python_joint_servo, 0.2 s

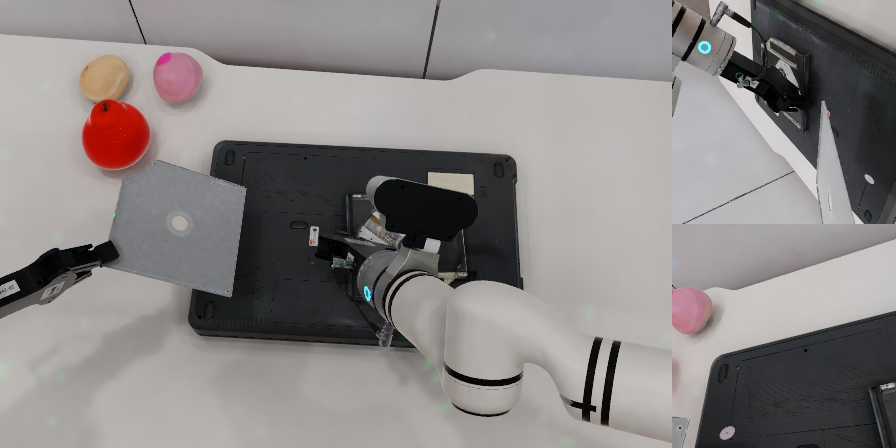R joints 52 111 -152 -75 8 43 106, 418 33 52, 56 34 -75, 6 -92 -37, 0. L joints -54 -74 67 -80 76 98 -255, 335 250 177, 63 -66 -41, -6 48 -87, 2. Camera 109 16 782, 41 3 -91, 7 -100 0
right.servo_j([0.913, 1.932, -2.661, -1.304, 0.143, 0.752, 1.850])
right.gripper.move(0.000)
left.servo_j([-0.935, -1.296, 1.178, -1.395, 1.334, 1.704, -4.448])
left.gripper.move(0.002)

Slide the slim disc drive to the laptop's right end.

right.servo_j([0.913, 1.929, -2.659, -1.303, 0.143, 0.749, 1.851])
left.servo_j([-0.937, -1.298, 1.182, -1.395, 1.330, 1.707, -4.448])
left.gripper.move(0.000)
